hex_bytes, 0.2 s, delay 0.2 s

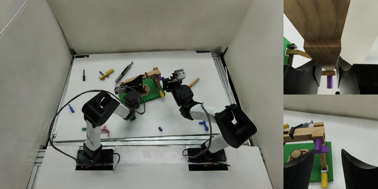R 124 759 578, -31 -1 95, 95 5 31, 50. L -36 797 612, -4 -2 100, -2 -100 -2, 24. Camera 964, -2 85 53, 100 3 0

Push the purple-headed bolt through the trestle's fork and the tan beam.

7D47EC82B7F57EB7E46F2800800800800800800FFF
